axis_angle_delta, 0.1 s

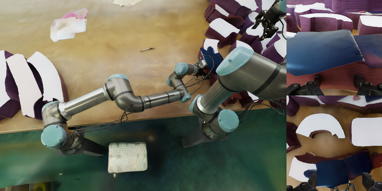R 440 -696 378, 0 5 -100, -100 0 0, 86. L 409 -526 56, 17 -82 -54, -98 -20 0, 68. Camera -180 3 1058, 41 -3 -91, -9 -100 -1

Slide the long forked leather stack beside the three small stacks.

right gripper: 8.6
left position: -0.1 -0.1 -0.2; rotation: 1.00 0.00 -0.01 0.2
